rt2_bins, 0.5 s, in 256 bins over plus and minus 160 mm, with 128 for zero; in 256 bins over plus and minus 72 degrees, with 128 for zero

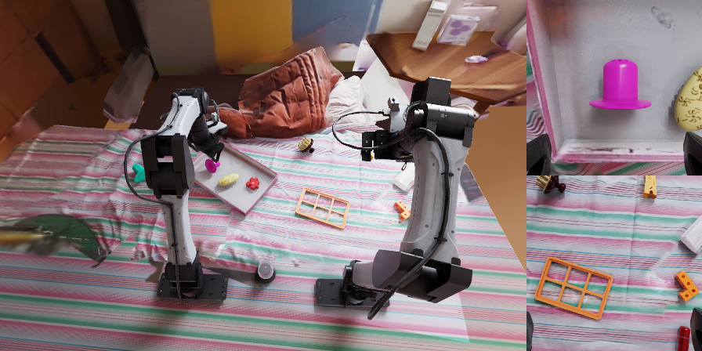R 276 -271 311, 48 1 -88, -1 -100 -1, 98. L 423 239 102, 0 -1 -100, -54 -84 1, 84. Camera -160 4 842, 56 4 -83, 4 -100 -2

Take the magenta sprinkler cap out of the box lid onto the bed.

0 128 128 128 128 128 128 0 125 128 111 128 128 127 51
